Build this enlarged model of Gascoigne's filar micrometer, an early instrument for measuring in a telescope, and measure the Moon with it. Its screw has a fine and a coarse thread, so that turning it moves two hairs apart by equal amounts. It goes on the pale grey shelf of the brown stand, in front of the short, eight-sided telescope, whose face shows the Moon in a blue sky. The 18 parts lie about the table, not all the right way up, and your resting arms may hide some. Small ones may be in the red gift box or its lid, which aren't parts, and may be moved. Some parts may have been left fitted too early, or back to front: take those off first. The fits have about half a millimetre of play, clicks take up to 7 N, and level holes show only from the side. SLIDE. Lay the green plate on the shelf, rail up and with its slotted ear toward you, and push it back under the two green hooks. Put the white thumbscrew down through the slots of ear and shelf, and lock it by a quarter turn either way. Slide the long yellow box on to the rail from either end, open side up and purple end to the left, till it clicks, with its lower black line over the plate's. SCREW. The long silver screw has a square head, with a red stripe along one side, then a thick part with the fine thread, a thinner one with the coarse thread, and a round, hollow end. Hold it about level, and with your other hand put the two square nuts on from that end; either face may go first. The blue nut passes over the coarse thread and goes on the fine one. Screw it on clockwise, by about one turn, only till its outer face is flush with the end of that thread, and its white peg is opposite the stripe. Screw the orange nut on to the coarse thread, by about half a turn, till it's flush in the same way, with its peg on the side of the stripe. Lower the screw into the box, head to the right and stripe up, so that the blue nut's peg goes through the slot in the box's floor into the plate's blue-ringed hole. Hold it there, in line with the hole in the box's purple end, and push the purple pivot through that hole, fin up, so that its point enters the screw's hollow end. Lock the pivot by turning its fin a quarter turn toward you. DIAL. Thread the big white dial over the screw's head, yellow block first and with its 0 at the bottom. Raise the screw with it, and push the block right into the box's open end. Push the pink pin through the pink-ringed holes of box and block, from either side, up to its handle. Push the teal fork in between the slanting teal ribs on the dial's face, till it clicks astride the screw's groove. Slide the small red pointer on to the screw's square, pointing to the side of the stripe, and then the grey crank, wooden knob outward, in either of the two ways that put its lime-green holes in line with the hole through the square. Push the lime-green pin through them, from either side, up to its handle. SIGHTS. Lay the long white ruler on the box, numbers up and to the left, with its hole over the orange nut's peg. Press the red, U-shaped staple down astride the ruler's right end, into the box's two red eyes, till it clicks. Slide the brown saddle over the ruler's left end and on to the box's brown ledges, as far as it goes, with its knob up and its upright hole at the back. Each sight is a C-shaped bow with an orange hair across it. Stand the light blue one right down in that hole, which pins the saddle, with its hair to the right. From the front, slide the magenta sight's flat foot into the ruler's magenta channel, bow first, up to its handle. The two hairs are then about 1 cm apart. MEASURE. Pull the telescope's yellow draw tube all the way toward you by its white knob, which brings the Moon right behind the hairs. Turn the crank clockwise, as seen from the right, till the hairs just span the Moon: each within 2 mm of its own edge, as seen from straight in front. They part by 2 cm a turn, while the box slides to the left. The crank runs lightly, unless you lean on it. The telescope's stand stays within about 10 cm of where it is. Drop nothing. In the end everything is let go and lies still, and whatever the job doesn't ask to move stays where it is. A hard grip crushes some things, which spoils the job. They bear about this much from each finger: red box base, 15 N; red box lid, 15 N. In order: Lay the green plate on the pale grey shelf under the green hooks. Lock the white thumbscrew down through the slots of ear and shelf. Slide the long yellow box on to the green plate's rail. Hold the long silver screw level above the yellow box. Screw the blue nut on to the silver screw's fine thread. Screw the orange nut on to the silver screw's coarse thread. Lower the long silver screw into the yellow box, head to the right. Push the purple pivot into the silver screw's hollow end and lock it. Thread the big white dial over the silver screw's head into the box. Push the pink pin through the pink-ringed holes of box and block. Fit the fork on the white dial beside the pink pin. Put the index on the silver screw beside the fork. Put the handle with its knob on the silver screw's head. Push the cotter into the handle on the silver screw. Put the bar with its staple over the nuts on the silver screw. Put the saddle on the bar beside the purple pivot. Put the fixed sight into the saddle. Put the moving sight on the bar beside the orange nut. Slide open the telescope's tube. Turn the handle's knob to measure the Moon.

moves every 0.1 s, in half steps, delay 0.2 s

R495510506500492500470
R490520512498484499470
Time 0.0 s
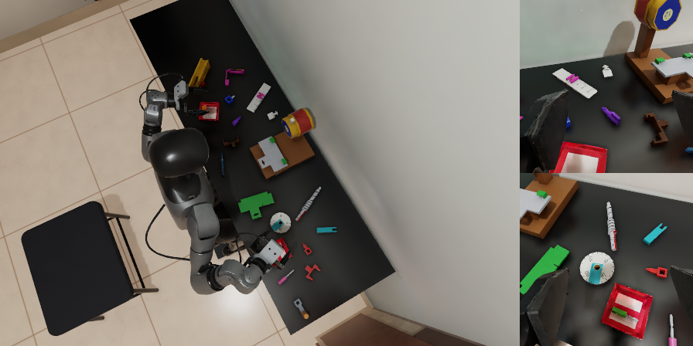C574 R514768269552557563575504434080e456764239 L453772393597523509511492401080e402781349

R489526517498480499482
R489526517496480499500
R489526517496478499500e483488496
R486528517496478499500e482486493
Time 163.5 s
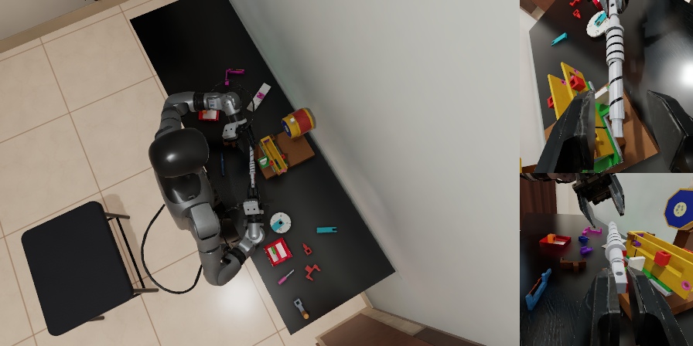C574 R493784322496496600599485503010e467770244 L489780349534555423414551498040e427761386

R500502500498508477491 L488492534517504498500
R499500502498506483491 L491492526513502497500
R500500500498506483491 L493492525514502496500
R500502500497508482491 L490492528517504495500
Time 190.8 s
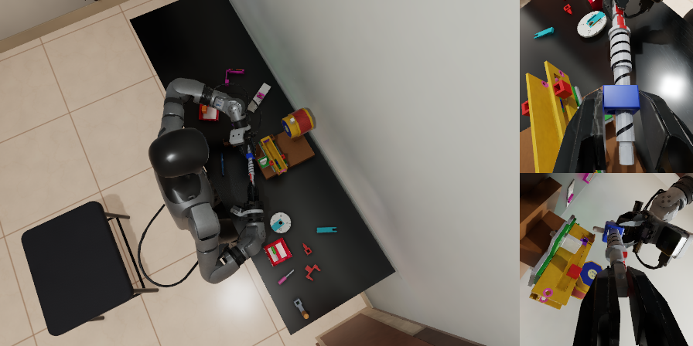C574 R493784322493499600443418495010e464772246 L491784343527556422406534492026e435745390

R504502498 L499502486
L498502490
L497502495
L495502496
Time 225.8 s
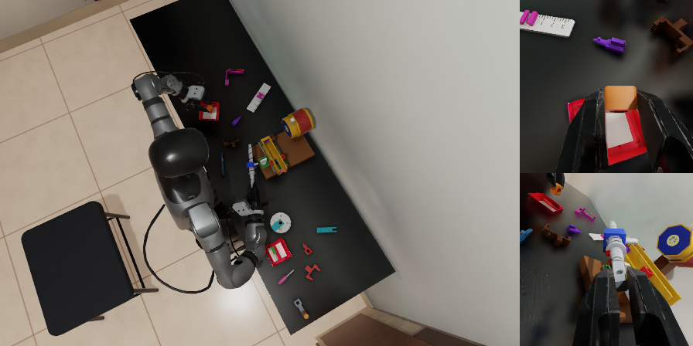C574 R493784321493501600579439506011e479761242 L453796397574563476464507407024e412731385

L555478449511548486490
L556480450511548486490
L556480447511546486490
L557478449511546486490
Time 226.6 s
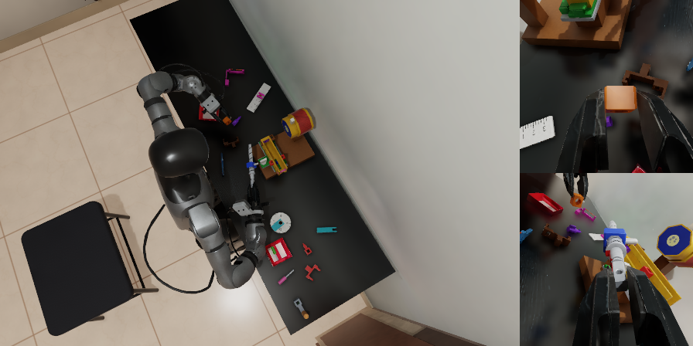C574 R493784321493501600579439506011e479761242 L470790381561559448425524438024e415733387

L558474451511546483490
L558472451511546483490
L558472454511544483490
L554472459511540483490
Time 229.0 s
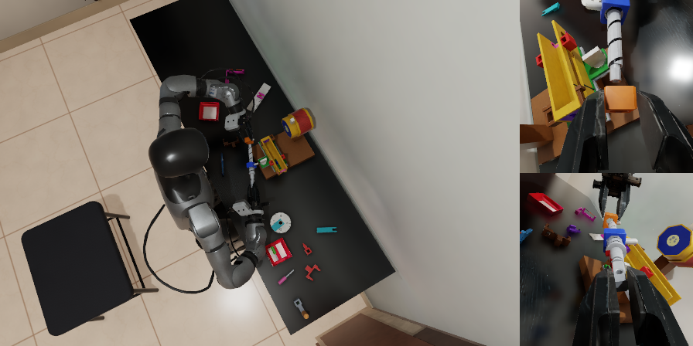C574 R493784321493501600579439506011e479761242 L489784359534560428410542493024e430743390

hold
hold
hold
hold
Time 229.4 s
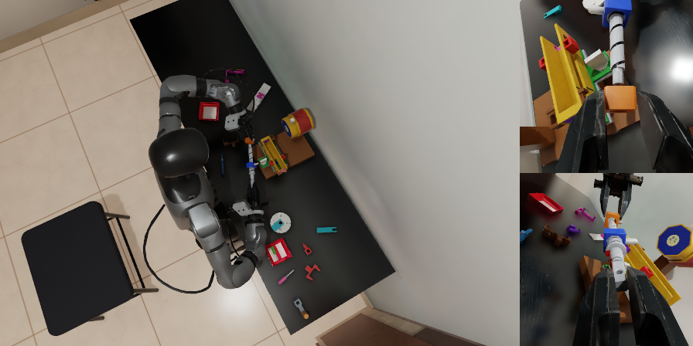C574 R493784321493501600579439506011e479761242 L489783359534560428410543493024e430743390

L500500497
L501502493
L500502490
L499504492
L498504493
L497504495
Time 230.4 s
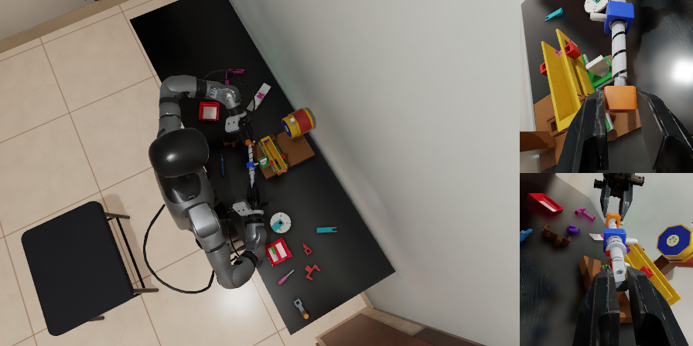C574 R493784321493501600579439506011e479761242 L490783357535559427410543492024e430743390

L498504490
L498504490
L498504493
L497504497
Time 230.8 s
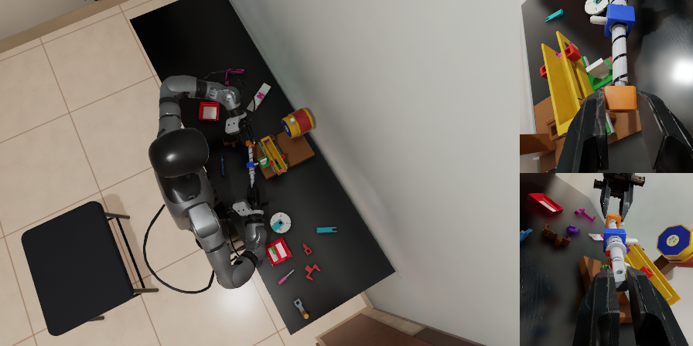C574 R493784321493501600579439506011e479761242 L490783355535559427410543492024e430743390

L497504500
L497504500
L497504500
L497504500
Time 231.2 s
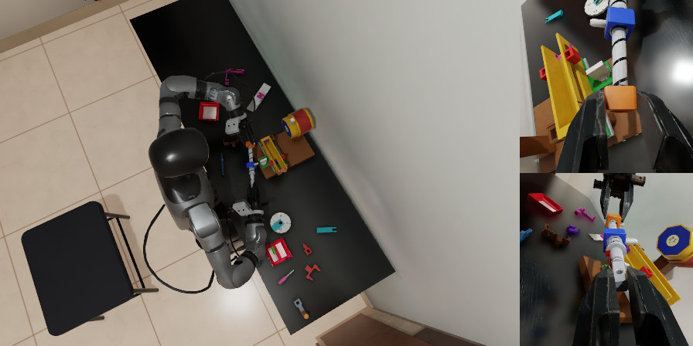C574 R493784321493501600579439506011e479761242 L490783355535559427410543492024e430742390

L497504500
L497504500
hold
hold
hold
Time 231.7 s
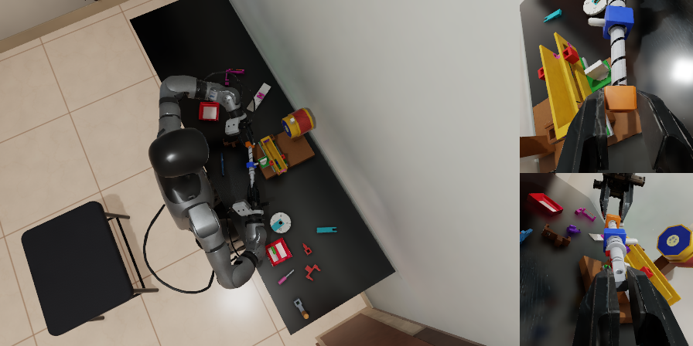C574 R493784321493501600579439506011e479761242 L490783355535560428410543492024e430742390

L500500497498500499490
L499500494
L499500492
L498502493
L499502494
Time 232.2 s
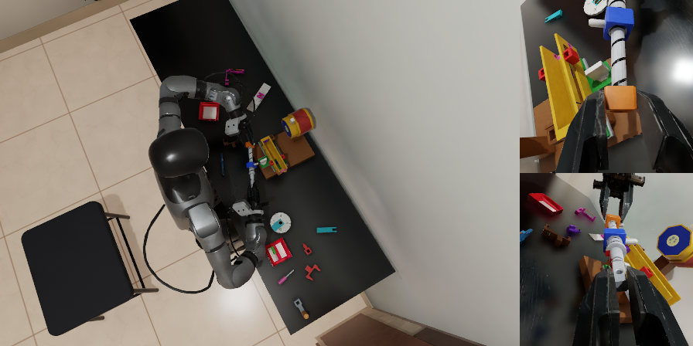C574 R493784321493501600579439506011e479761242 L490783354535559427410544492024e429742390

L499502492
L500500487
L500500484
L498498483
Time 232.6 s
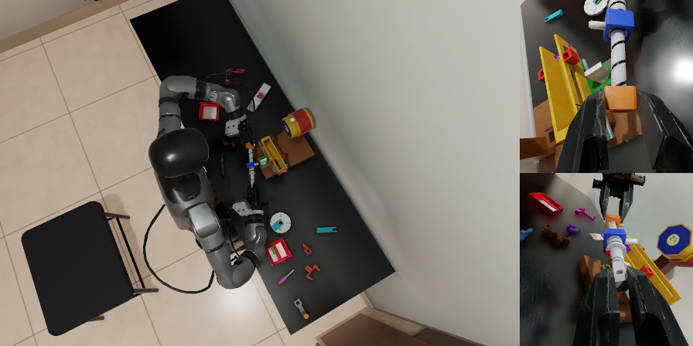C574 R493784321494502600579439506011e479761242 L490784354536560428410543492024e429742390

L500498490
L501498496
L500500497
hold
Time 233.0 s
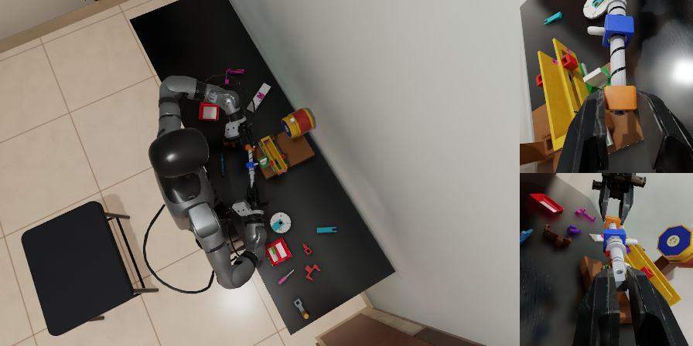C574 R492784321493501600579439506010e479761242 L490783352535559428410543492024e429742390

hold
R502500501497502542490 L501498496500502497490
R502500501494502580490 L499498494501504493490
R500500500493502610490 L499496494500504487490
R498500499494502619490 L499496492500504484490
R498502499492502620490 L498496493500504484490
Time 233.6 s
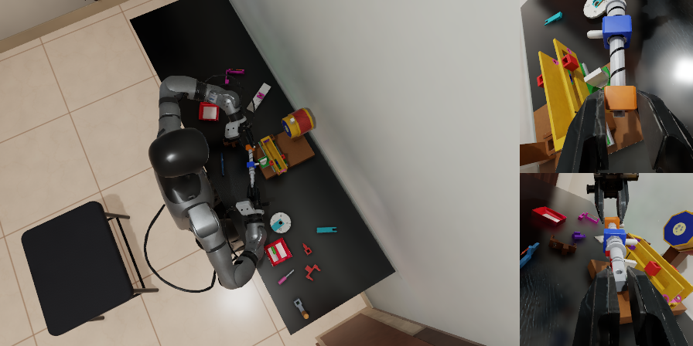C574 R493784321493502600595471507010e481759242 L490784352536559428411546493024e429742390

R498500499492502620490 L499496492500504484490
R497500500494500619490e501482493 L498496493500504484490
R496500499494500619490e499486494 L498496493499504486490
R498500499494502619490 L498496493499504486490
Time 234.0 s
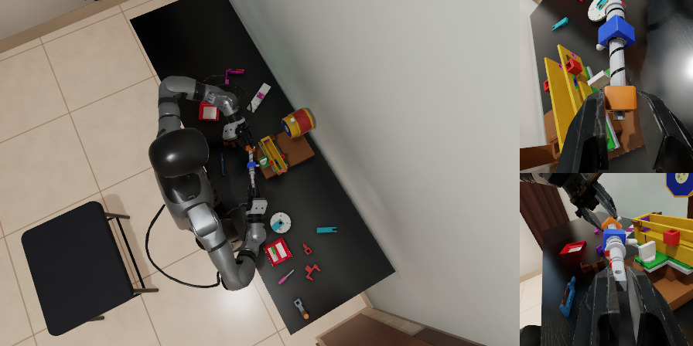C574 R493784321494502600595532505010e483755242 L490784351540556428415552494024e428743390

R500498500492500617490 L498494493498502483490
R500498500496500577490 L499494494497502487490
R496500499498500537490 L497494495498502493490
R497500497501500508490 L499496494
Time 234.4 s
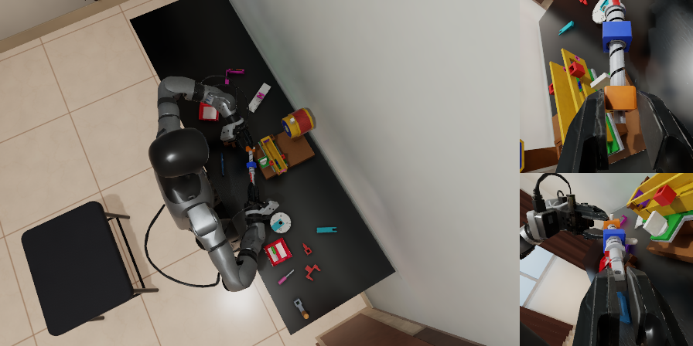C574 R493784321494502600554584501010e484753241 L490784351544553428419559494024e428743390

L499496494
L498496496
L498496496
L498496496
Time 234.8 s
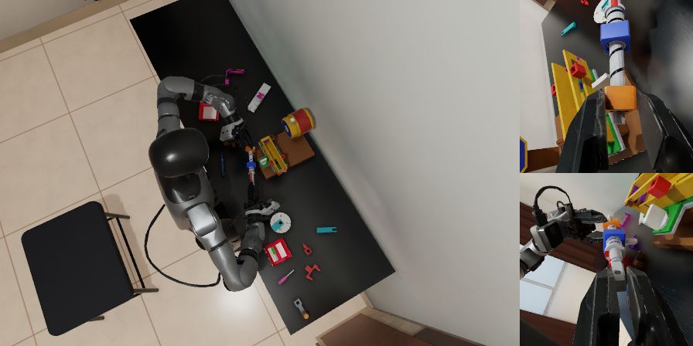C574 R493784321495502600546589501010e485752241 L490784351544553428420560495024e427743390

L498496496
L500498497
hold
L500500500500500500529
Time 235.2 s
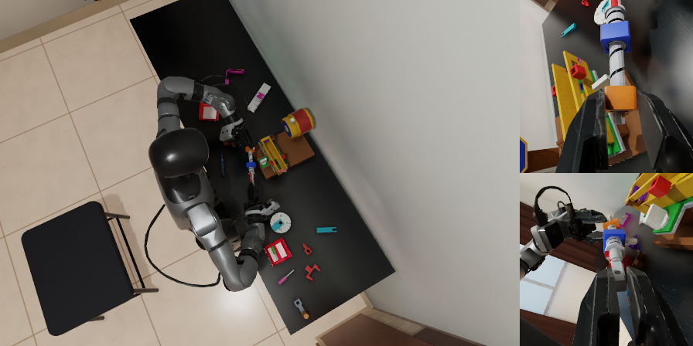C574 R493784321494502600545589501010e485752241 L489783350544552427420560495024e427743390

L500500503499500502529
L501504506500498503524
R500496500 L503508513502496504506
R500496500 L503508513503496503500
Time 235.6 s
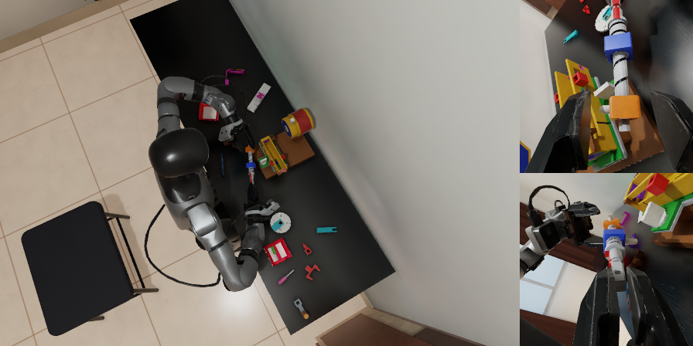C574 R493784321494503600545589500010e485752241 L489782349543550425421561495049e427743390

R500496500 L503508513502494504500
R500496500504500454490 L504510511505494504500
R502496501506500410490 L502510510506492505500
R500496503510498377490 L503508505507492504500
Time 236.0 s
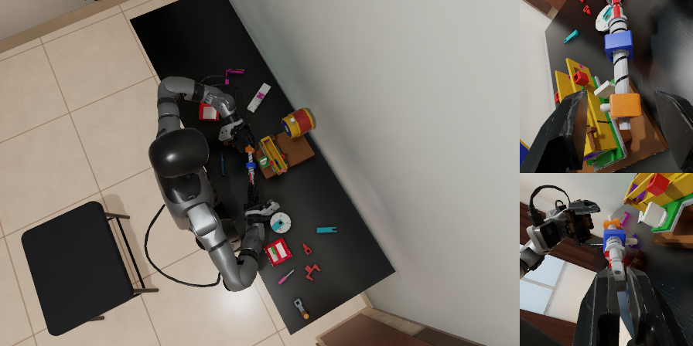C574 R493784320494503600547588500010e484752241 L489782350544550426421561495052e427743390

R502492504512498368490e468538498 L503506503509492502500
R503494503511498367490e466540501 L504508501510492500500
R503492503510500364490 L506508502511492499500
R506492502510500364490 L506506502511492499500
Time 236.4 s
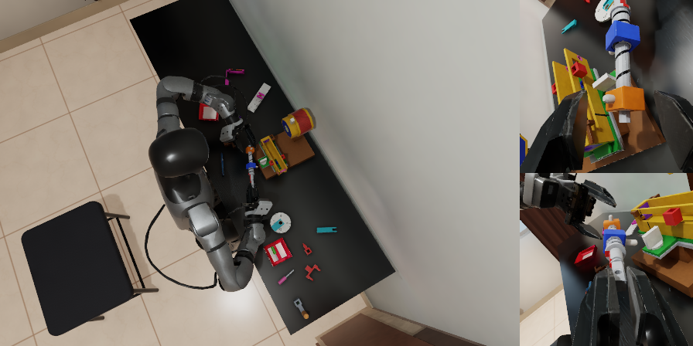C574 R492785320494502600591541504010e481757241 L490784350546554430420560493052e427742390

R502492501512500365491 L506506502508494499500
R500492500510498412491 L503504503506496499500
R503492500507500457491
R504492501506502489491
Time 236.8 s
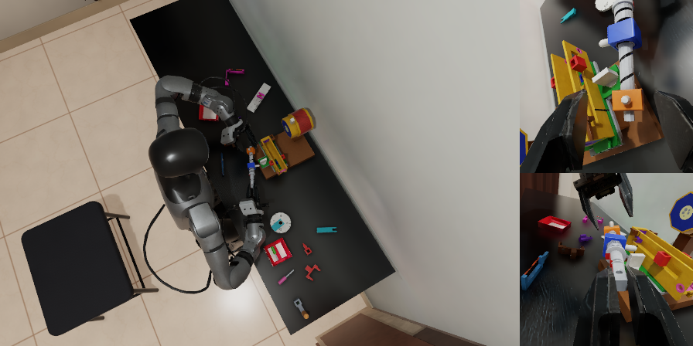C574 R492785321493503600594466508010e477762242 L491785351549557434420560492052e426741390

R507488504507504498491
R507488504507506501491
R507488504507506501491
R505488504504504501491
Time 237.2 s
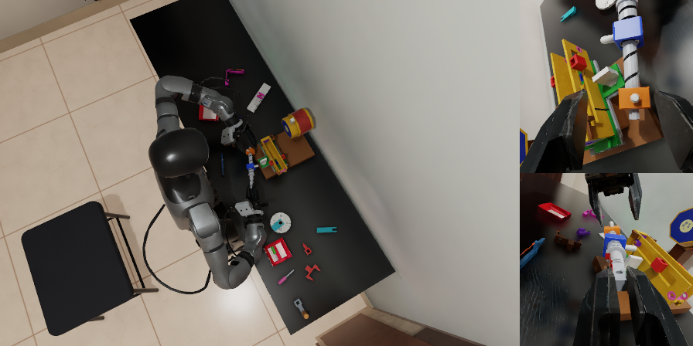C574 R492786320492504600589455509010e476763242 L491785351549557435420560492052e426741390

R502492501
R500496500e493504499
R504502498e492506501
hold
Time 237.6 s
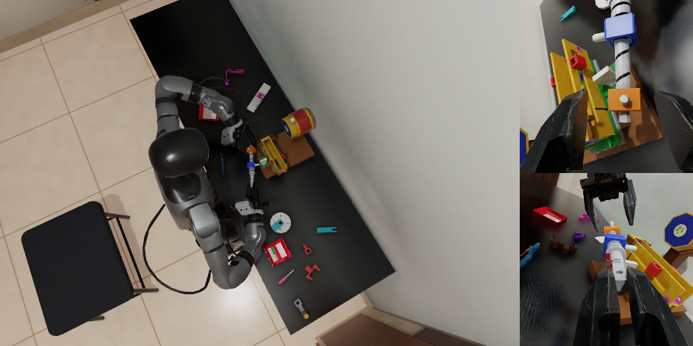C574 R492784321493502600589454507010e476763242 L491785351550558435420560493052e426741390

hold
hold
hold
hold
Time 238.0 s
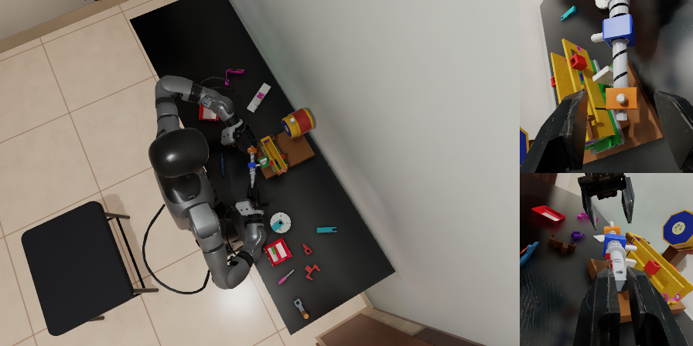C574 R493784321494502600589455506010e475763242 L491785351550558435421560493052e426741390

hold
hold
L503504500496504505485
L504508498492506509485
